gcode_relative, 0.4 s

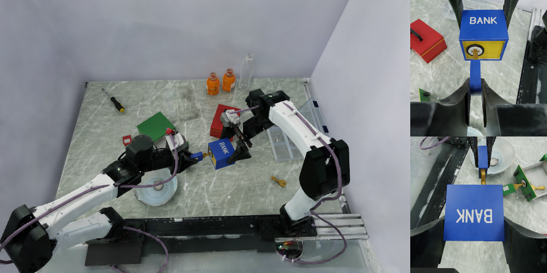R 216 -84 214, -33 83 -45, 94 32 -8, 74. L 191 23 211, 32 -92 -24, -93 -35 8, 14. Camera -175 -1 952, 52 -2 -85, -3 -100 0

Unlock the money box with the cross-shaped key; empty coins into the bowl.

T1 G91 G1 X-0.2 Y-0.1 Z-0.3 A0.0 B0.0 C0.0 S32.7
T2 G91 G1 X0.0 Y-0.1 Z0.4 A0.0 B0.0 C0.0 S0.0
